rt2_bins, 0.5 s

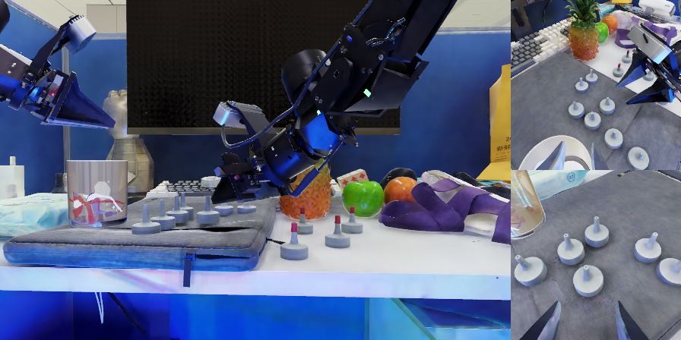R 480 18 62, 53 67 -52, 78 -63 -1, 43. L 463 182 164, 52 -75 -41, -82 -58 2, 22. Camera -25 -14 116, 100 -1 -3, -1 -100 0

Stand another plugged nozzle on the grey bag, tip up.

0 74 54 138 130 129 165 114 103 43 123 99 111 88 190
